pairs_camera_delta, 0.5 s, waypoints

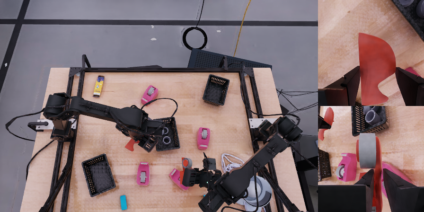R 124 264 908, -56 -9 83, 81 18 56, 9. L -94 143 982, -3 40 92, 81 55 -22, 46. Camera 1060, 3 -40 -92

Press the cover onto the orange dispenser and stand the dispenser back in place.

R: position x=+0 y=+0 z=+0 rotation rx=+0.0 ry=+0.0 rz=-0.1 grip=-9 | L: position x=+2 y=-15 z=-33 rotation rx=+0.0 ry=+0.0 rz=+0.0 grip=-45
